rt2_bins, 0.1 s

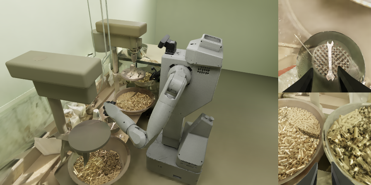R 362 -384 295, 76 22 -61, 28 -96 0, 21. L 550 163 157, 18 -43 -89, -98 -15 -13, 38. Camera -145 1185 1240, 31 -76 -56, -93 -38 0

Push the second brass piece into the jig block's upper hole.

0 129 122 130 128 128 129 193 128 128 128 128 128 128 148
